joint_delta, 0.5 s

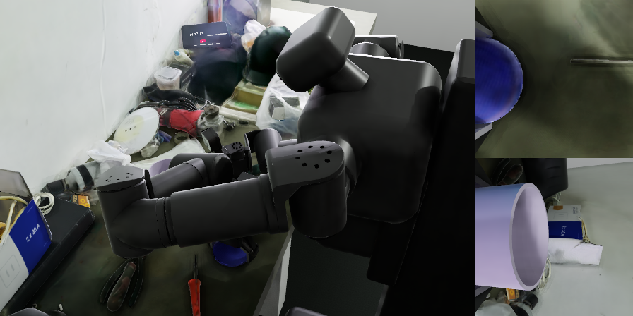R joints 8 -23 24 -108 -14 3 21, 415 -11 90, 64 76 -10, 76 -64 -1, 94. L joints -85 26 -115 -126 88 63 22, 215 40 2, -1 -14 -99, -100 8 0, 93. Camera -90 791 996, 28 -71 -65, -93 -36 0

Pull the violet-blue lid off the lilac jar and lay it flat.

R500500500500500500500481 L497501502498503501501514
